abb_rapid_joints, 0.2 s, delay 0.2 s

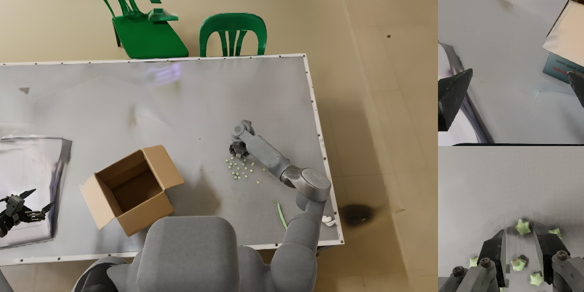R joints -4 66 -50 58 134 -35 60, 563 -149 15, 8 -1 -100, -24 -97 -1, 29. L joints 102 -45 -87 -86 -24 10 74, 305 582 274, 71 -38 -59, -49 -87 -3, 88. Camera -1 -36 1453, 39 -1 -92, 0 -100 1
T_ROB_R: MoveAbsJ [-4.2,65.8,-50.3,57.6,133.9,-34.5,60.2], vmax, fine, tool0;
T_ROB_R: g_MoveTo 28.5;
T_ROB_L: MoveAbsJ [102.2,-44.8,-87.4,-86.3,-24.4,10.3,73.6], vmax, fine, tool0;
T_ROB_L: g_MoveTo 88.2;

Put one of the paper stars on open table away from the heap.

T_ROB_R: MoveAbsJ [-2.8,65.7,-53.1,57.1,134.7,-33.8,59.2], vmax, fine, tool0;
